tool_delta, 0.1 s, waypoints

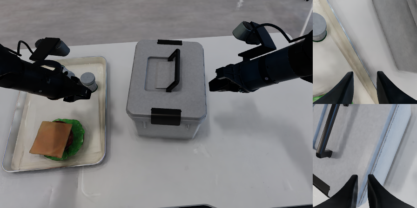R 133 427 318, -58 77 27, 81 51 29, 10. L -176 473 330, 44 83 33, 87 -31 -39, 25. Camera 609, 0 85 53, 100 0 0

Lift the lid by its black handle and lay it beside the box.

R528470492491500517516 L512465460522507491525
